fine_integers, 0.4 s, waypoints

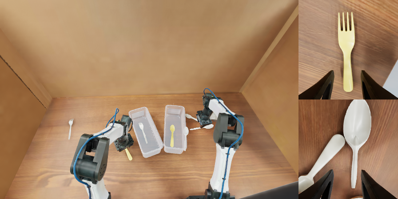R 442 -334 40, 3 0 -100, -99 -11 -3, 42. L 300 169 37, 2 -1 -100, 44 -90 2, 42. Camera -66 52 891, 66 -4 -75, -5 -100 1
44233,-33424,4030,-23286,20853,-317,4202,29960,16908,3672,30446,7142,205,4181

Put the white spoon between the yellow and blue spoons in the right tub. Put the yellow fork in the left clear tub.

43186,-32865,943,-23474,21004,266,4198,29443,17073,999,30632,7333,-289,4206
